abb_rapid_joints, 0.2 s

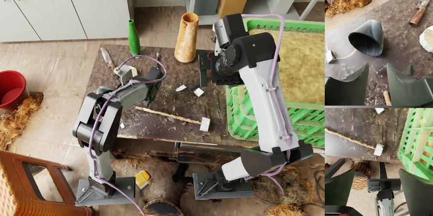R joints 13 86 111 -89 6 11, 271 -181 303, 45 -1 -89, 0 -100 1, 87. L joints -29 109 73 -42 -64 -71, 385 174 98, 52 74 -43, 79 -60 -8, 35. Camera -106 19 850, 48 -2 -88, -5 -100 0
T_ROB_R: MoveAbsJ [12.8,86.3,110.6,-88.5,6.1,11.1], vmax, fine, tool0;
T_ROB_R: g_MoveTo 87.0;
T_ROB_L: MoveAbsJ [-28.9,108.5,72.8,-42.1,-63.8,-71.3], vmax, fine, tool0;
T_ROB_L: g_MoveTo 34.5;

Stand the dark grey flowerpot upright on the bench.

T_ROB_L: MoveAbsJ [-29.6,117.5,80.5,-48.5,-69.8,-79.2], vmax, fine, tool0;
T_ROB_L: g_MoveTo 33.8;
